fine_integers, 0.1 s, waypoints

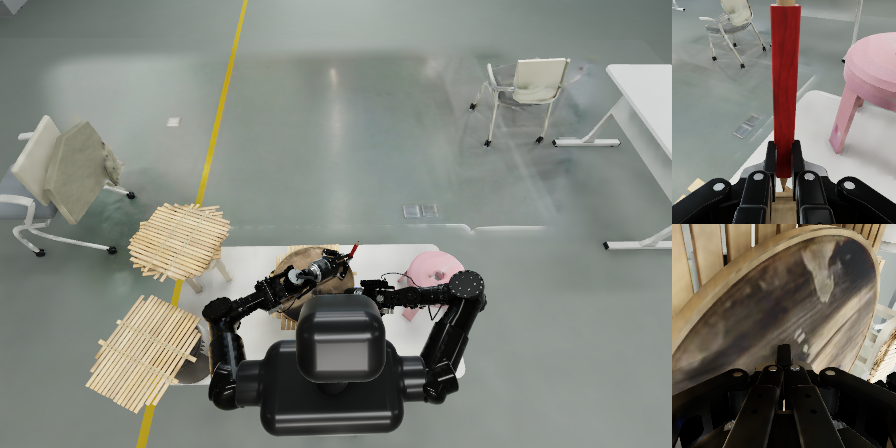R 295 13 286, 25 68 -69, -11 73 68, 0. L 444 -72 314, 53 -76 -37, -83 -55 -8, 13. Camera -95 5 1431, 52 -3 -85, -2 -100 2
29481,1258,28585,-96,26609,10698,0,44401,-7182,31359,19650,-11347,13963,1310

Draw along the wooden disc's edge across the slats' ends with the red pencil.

29296,1031,28062,-11,26805,10497,0,45924,-6217,31359,19658,-11561,13858,0
